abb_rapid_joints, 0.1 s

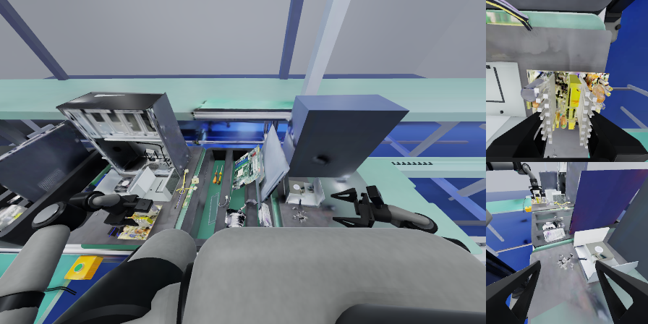R joints 56 38 56 -132 36 -1 -91, 291 -266 137, 32 88 -34, 94 -34 0, 90. L joints 52 61 63 -114 -8 -20 -92, 277 482 62, 0 -14 -99, -100 -2 1, 48. Torso joints 698. Base. Camera 63 62 603, 70 1 -72, 1 -100 -1
T_ROB_R: MoveAbsJ [55.6,38.4,56.0,-131.8,35.7,-1.1,-90.8], vmax, fine, tool0;
T_ROB_R: g_MoveTo 89.5;
T_ROB_L: MoveAbsJ [51.7,61.3,62.8,-113.9,-8.3,-19.8,-92.4], vmax, fine, tool0;
T_ROB_L: g_MoveTo 48.5;
Set_torso [698.2];
Set_base [0.0,0.0,0.0];

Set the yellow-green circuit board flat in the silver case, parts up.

T_ROB_R: g_MoveTo 89.4;
T_ROB_L: MoveAbsJ [50.9,62.2,61.9,-113.5,-8.3,-19.7,-92.3], vmax, fine, tool0;
T_ROB_L: g_MoveTo 30.5;
